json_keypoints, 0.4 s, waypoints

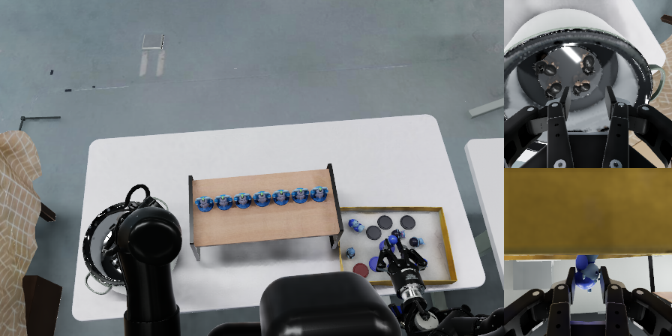R 362 -320 67, 90 6 -42, -5 100 4, 31. L 305 391 151, -1 29 -96, -76 63 19, 44. Camera 10 48 1278, 44 3 -90, 1 -100 -2
{"right": {"points": [253.0, -327.8, 117.6, 362.8, -345.6, 65.9, 360.3, -295.0, 67.9]}, "left": {"points": [306.0, 356.5, 265.8, 280.9, 411.1, 157.0, 329.5, 370.9, 144.6]}}

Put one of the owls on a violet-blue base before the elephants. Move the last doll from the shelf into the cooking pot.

{"right": {"points": [253.2, -327.8, 117.3, 362.4, -336.2, 65.7, 360.7, -304.2, 67.0]}, "left": {"points": [306.1, 352.7, 295.6, 280.3, 407.2, 186.9, 329.4, 366.6, 174.3]}}
